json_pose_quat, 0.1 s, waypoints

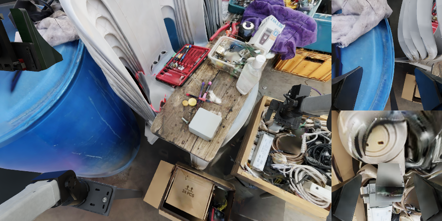R 472 -395 -279, 30 -10 -95, -27 -96 2, 86. L 276 364 305, 82 1 -57, 1 -100 0, 87. Camera 62 0 558, 42 18 -89, 20 -97 -10
{"right": {"position": [0.472, -0.395, -0.279], "rotation": [0.032, 0.978, -0.135, 0.158], "gripper": 0.086}, "left": {"position": [0.276, 0.364, 0.305], "rotation": [0.002, -0.887, -0.007, -0.462], "gripper": 0.087}}

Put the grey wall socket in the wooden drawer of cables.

{"right": {"position": [0.455, -0.391, -0.243], "rotation": [0.035, 0.978, -0.132, 0.155], "gripper": 0.087}}
